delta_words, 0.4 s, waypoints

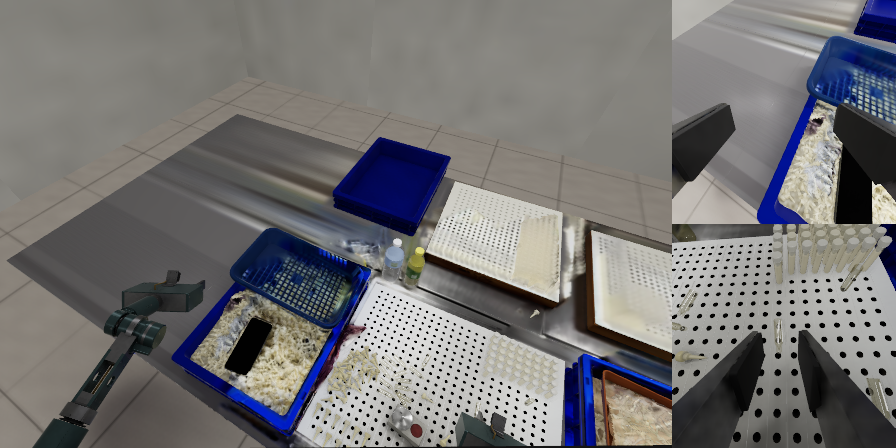R 374 907 194, 29 75 60, 89 3 -46, 27. L -410 753 488, -1 68 74, 100 3 -2, 80. Base. Camera 982, 0 72 69, 100 0 0

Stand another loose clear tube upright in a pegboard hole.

R right 3 down 13 away 16 tipnear 25 tipleft 12 close 1 L right 0 tipaway 0 B500500500
